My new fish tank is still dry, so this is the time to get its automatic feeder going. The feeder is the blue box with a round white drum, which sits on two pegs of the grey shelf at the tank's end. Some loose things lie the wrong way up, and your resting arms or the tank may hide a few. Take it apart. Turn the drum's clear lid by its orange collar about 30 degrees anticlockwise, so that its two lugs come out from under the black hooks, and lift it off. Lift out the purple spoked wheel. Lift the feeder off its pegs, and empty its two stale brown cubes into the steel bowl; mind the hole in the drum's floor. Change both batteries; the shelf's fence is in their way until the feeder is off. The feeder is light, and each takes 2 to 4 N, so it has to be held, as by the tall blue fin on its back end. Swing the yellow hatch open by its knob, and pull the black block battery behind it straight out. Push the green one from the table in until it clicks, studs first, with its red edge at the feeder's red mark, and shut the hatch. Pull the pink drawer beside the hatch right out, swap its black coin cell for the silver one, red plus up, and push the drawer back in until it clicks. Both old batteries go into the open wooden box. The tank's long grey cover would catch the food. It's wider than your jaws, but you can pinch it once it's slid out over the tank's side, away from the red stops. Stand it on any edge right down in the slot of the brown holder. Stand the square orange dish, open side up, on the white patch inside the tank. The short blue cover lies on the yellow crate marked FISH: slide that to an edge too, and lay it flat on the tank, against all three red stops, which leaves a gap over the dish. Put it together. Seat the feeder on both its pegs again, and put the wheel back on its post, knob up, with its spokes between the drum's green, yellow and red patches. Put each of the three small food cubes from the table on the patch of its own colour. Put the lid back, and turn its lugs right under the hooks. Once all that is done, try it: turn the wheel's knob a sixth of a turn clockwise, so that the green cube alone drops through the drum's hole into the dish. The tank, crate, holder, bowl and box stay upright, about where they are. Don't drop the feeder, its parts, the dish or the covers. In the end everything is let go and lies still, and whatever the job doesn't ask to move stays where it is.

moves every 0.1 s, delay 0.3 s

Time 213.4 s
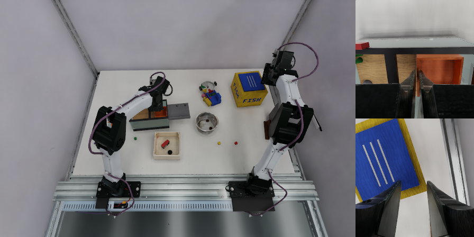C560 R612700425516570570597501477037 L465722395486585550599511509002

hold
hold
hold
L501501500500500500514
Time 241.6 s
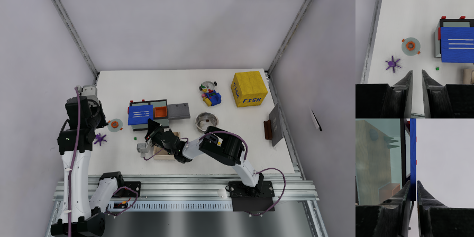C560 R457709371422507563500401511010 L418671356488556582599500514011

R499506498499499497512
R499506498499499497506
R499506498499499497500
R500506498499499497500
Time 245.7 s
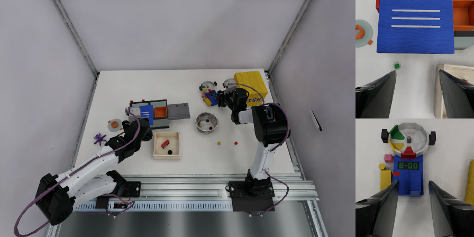C560 R553725422463530588592498539044 L451709359493556583599496511063

R503490507504501503500 L499503498
R503491507504501503500 L499502498
R502491507504501503500
R502491507504501503500
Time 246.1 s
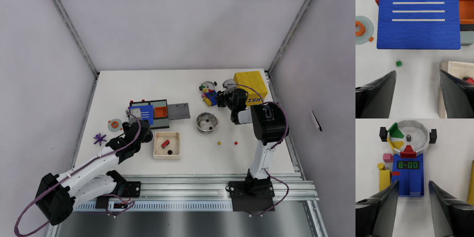C560 R553725422463530588592498539044 L450712358492557582599498511063

R501492506503500502500
R501495503
R502498502
R502500500
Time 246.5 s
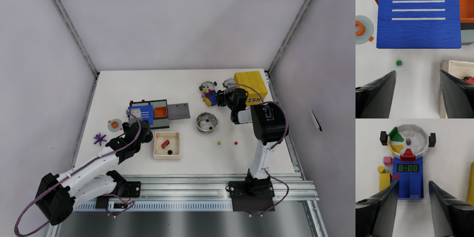C560 R552724423463527589592499539044 L450712358492557582599499510063

R503502500
R502502500
hold
hold
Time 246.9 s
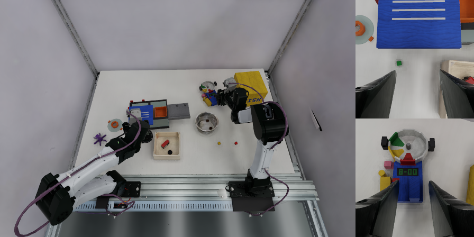C560 R552723424462525589592499539044 L450712358492557581599499510063

hold
hold
L501499509501501499500
L503497517502502499500
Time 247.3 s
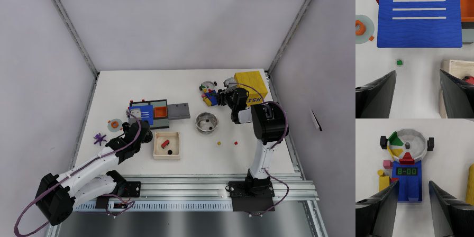C560 R553723424462526589592499539044 L450712358492558581599499510063

L501498523503502499500
L501498527503502500500
L502495526503502499500
L503493525503502499500
L504490524504502499500
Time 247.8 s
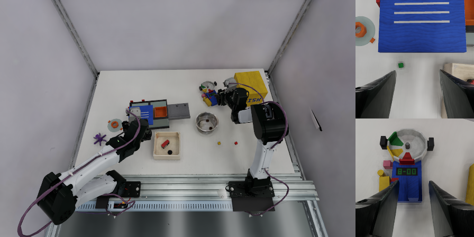C560 R553723424462526589592499539044 L449713361491559581599500511063

L505486525505502498500
L506483526506502497500
L506480527506501497500
L506481524506501497500
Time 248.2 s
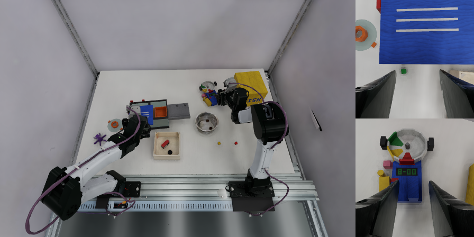C560 R553723424462525589592499539044 L447716364490560579599502510063

L506482523506501497500
L505483522506501497500
L505483522506501497500
L504482522506501498500
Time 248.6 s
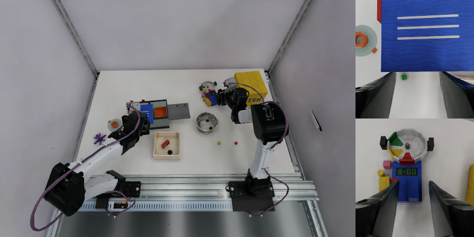C560 R553723424462525589592499539044 L446715368491561579599503510063

L504482521506500498500
L505482519506500498500
L505483517506500497500
L505484516506500497500
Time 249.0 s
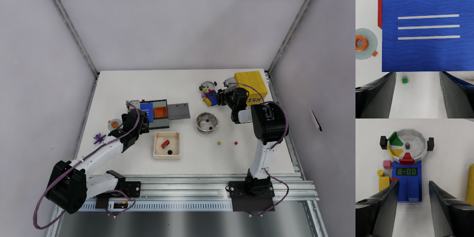C560 R553723424462526589592499539044 L446715370491561579599503510063

L505484515506500497500
L506484515506500497500
L506484515506500497500
L505486513506500498500
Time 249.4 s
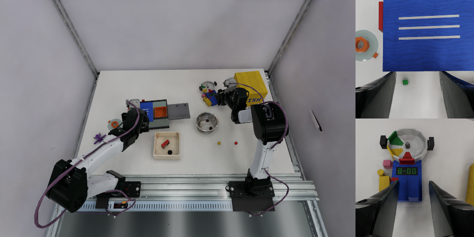C560 R553723424462526589592499539044 L446715371491561579599503510063

L503490509504500498500
L501496504
hold
L499499495
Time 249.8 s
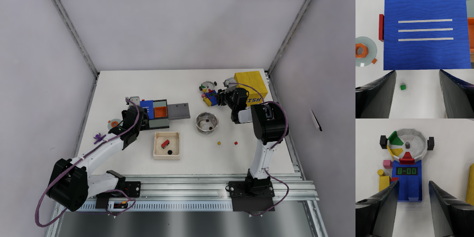C560 R553723424462526589592499539044 L447712374492558581600500510063

L499499490499500501500
L499493489
L499487488
L498486489
L499487489
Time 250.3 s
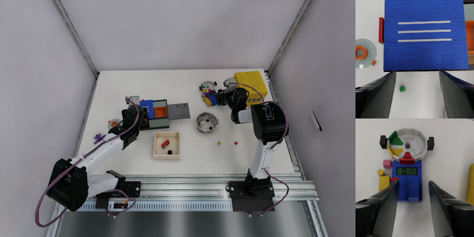C560 R553723424462526589592499539044 L447711374492557582600500510063

L498494489497499502500
L497497488497499502500
L496500489497499502500
L496501490
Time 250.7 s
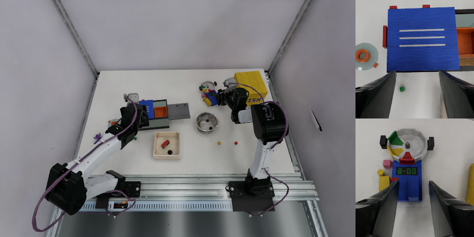C560 R553723424462526589592499539044 L448705374493555583600498509063

L497502491
L497503491
L497503491
L497503491
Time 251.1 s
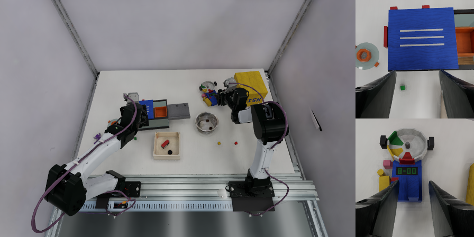C560 R553723424462526589592499539044 L448704374493555583600499509063

L497502492
L498501494
L499502496
L500502498
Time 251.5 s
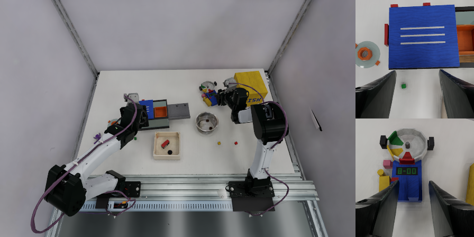C560 R553723424462526589592499539044 L447704373493556582600500509063

hold
hold
hold
R499504502501500501500 L502502496495504501500
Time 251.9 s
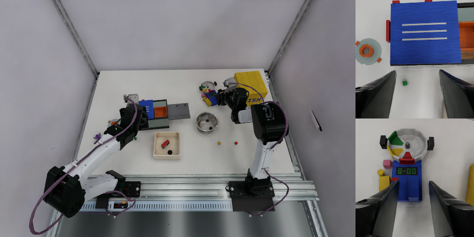C560 R553723424462526589592499539044 L447705371492557582600501510063

R498508505502500501500 L504503491490507502500
R497513507 L509496486483513503500
R497513508 L514490484477518503500
R497507507504500501500 L518488482470524504492
